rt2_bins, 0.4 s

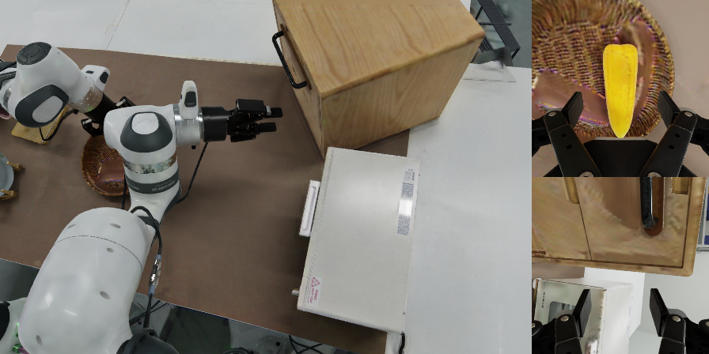R 614 -404 262, 37 -85 -36, 9 -36 93, 59. L 619 90 100, 0 0 -100, 64 -77 0, 84. Camera 250 -583 925, 32 24 -92, 21 -96 -18

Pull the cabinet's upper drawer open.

0 138 140 133 125 126 146 102 128 128 128 128 128 128 8
